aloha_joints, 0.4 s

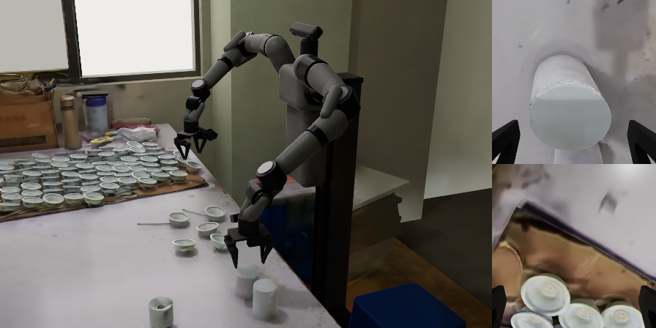R joints -60 82 -76 -119 -22 -7 -60, 329 -275 154, 0 0 -100, 79 61 0, 90. L joints -43 77 -58 -82 -9 -8 -57, 377 469 93, -1 -1 -100, -100 4 1, 74. Camera 845 1693 849, -33 -88 -34, -94 35 0
[-0.745, 1.348, -1.012, -1.439, -0.151, -0.136, -1.002, 0.82, -1.044, 1.437, -1.332, -2.079, -0.391, -0.115, -1.050, 1.00]

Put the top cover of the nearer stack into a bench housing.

[-0.734, 1.334, -1.002, -1.420, -0.159, -0.143, -0.996, 0.81, -1.044, 1.437, -1.332, -2.079, -0.391, -0.115, -1.050, 1.00]
